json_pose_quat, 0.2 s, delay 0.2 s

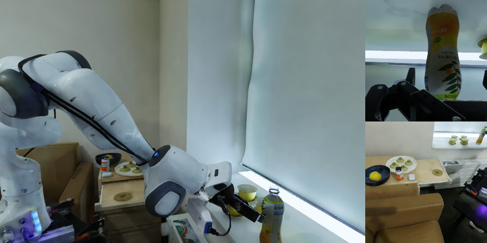R 394 -635 209, 66 -48 -58, 59 81 0, 85. Camera -204 -847 558, 77 62 -13, 62 -78 -1
{"arm": {"position": [0.394, -0.635, 0.209], "rotation": [0.439, 0.275, 0.844, -0.141], "gripper": 0.085}}

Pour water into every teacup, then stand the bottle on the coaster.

{"arm": {"position": [0.396, -0.641, 0.206], "rotation": [0.439, 0.275, 0.843, -0.143]}}
